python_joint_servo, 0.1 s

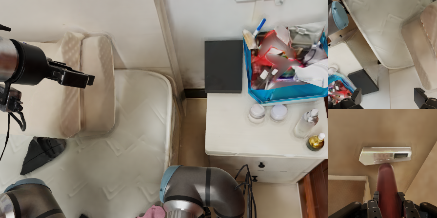R joints 114 16 115 -268 -88 -1, 328 48 131, 67 33 -67, -44 90 0, 34. L joints 72 -126 110 -103 -82 -16, 376 304 910, 49 -2 -87, 1 100 -2, 87. Camera 218 -119 1356, 32 38 -87, 50 -85 -19
right.servo_j([1.989, 0.271, 2.007, -4.683, -1.544, -0.021])
right.gripper.move(0.034)
left.servo_j([1.253, -2.203, 1.927, -1.794, -1.434, -0.282])
left.gripper.move(0.087)

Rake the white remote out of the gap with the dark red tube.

right.servo_j([1.976, 0.075, 2.225, -4.693, -1.541, -0.035])
right.gripper.move(0.000)
